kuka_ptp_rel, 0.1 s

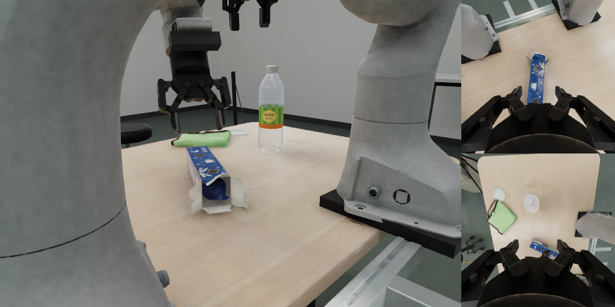R joints 1 -41 1 -154 -1 112 46, 326 -245 313, -1 -3 -100, -100 -2 1, 85. L joints -33 12 -11 -131 -9 119 117, 280 -70 121, -40 15 -90, 35 94 0, 76. Camera -239 281 256, 74 -61 -29, -64 -77 -1

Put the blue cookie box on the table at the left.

L: PTP_REL {A1 -0.14, A2 0.49, A3 -0.13, A4 0.44, A5 0.31, A6 -0.19, A7 0.20}
L: GRIP(76.0)
